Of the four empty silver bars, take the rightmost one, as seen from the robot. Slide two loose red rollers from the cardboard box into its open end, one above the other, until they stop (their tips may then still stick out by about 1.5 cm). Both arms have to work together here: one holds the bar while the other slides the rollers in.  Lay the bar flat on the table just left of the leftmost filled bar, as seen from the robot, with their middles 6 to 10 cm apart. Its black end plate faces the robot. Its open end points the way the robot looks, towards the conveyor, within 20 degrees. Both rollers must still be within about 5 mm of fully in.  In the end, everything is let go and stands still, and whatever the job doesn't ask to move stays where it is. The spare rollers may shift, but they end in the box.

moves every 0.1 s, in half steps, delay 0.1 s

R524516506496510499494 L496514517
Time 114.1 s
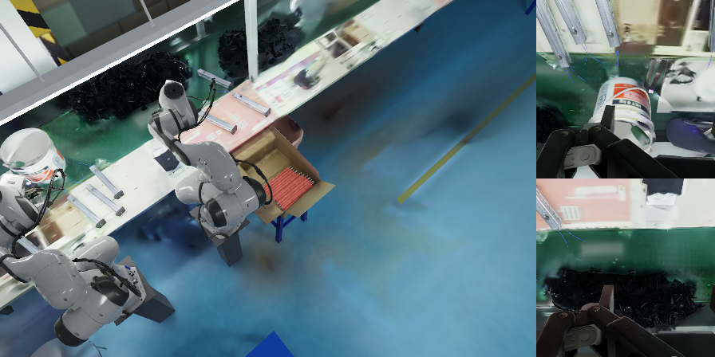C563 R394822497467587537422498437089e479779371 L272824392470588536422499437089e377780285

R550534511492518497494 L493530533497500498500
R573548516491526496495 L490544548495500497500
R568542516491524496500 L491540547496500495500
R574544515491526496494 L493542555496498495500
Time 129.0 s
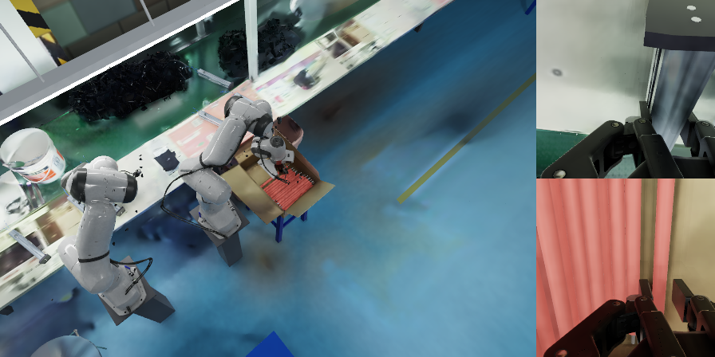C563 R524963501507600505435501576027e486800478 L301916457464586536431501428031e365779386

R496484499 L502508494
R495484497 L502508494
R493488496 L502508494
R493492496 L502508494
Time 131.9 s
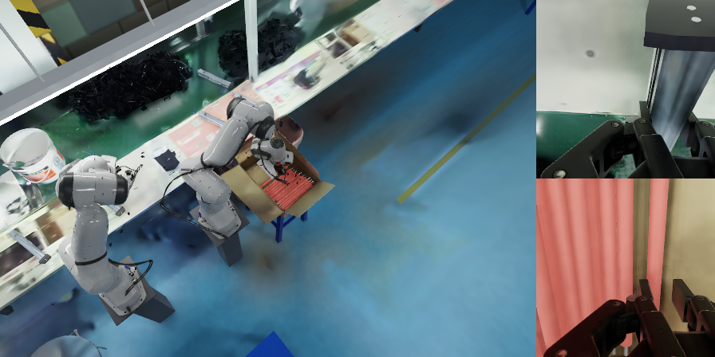C563 R522966501504600506435498576027e489803478 L306906463469586540421500439031e360771380

R506516499 L546452547497556498490
R504522498 L545450551498556499490
R505524496 L543444554500556500490
R507522497 L538436556502556501490
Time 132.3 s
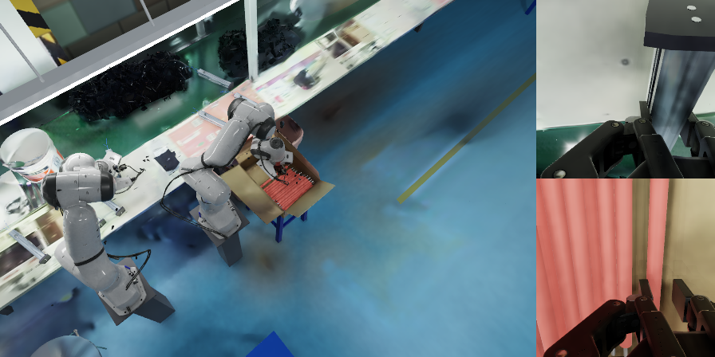C563 R522967502505600506435499576027e490804478 L315905469482588544408500461031e348768380

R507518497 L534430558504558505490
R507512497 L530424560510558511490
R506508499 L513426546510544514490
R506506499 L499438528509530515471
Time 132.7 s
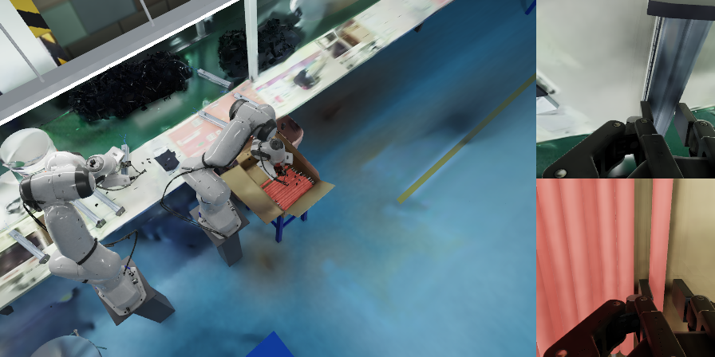C563 R523970501505600506435499576027e491806477 L322903476495588547402504483025e333767380

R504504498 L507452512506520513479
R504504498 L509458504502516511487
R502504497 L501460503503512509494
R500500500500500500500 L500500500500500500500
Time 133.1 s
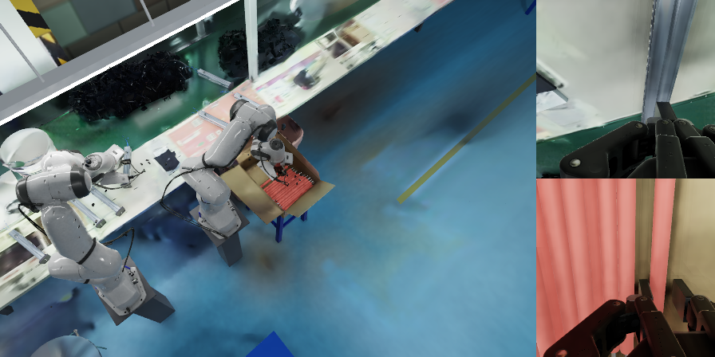C563 R523970501506600506434499575027e491806477 L323901479497587549401502490000e331767379

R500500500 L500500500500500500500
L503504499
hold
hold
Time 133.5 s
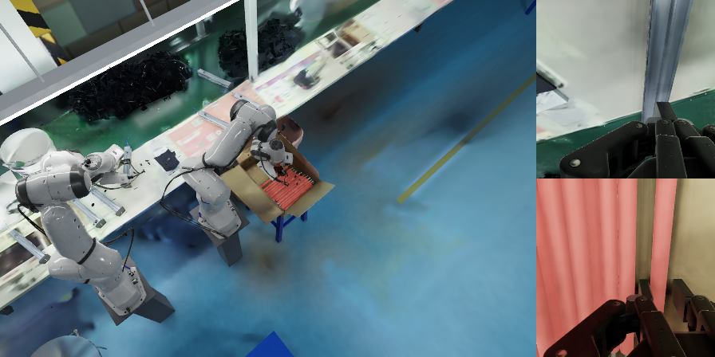C563 R523970501506600506434500575027e492807477 L323901479497587549400502491000e331767379

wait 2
R499500497 L502506497500498500540
R499502497498500499500 L502512494500496500540
L502518489502494501540
L502520487502492501540e567514522
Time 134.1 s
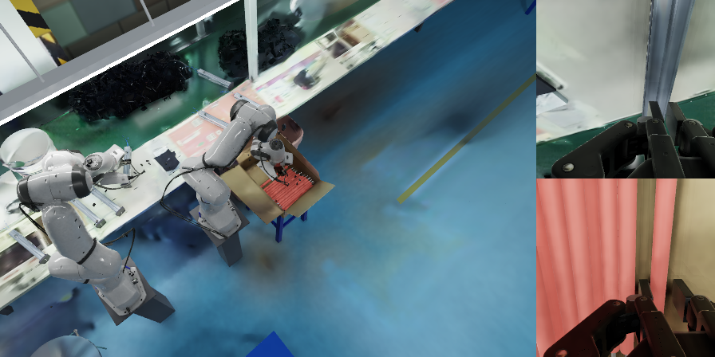C563 R523970501506600506434499575027e492807477 L323902479497587549400502490018e333767380

R499502497498500499494 L501522484501492503540
R499502497498498499494 L500520486501492503533
R499502497498498499473 L497528491502492501523
R500500500500498500478 L494536494503494499514
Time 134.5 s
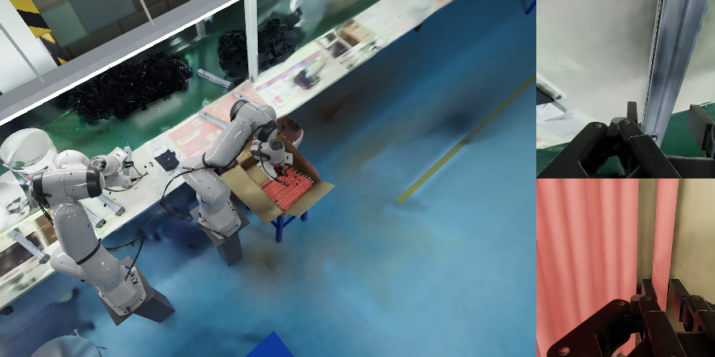C563 R523970501506600506434500575020e492807477 L324905477494587548401500488057e341770383

R499498504500500500481 L491530496
R501498503500500500486 L488532500
R501498503500500500486 L487528501
R499498504500500500486 L488522507
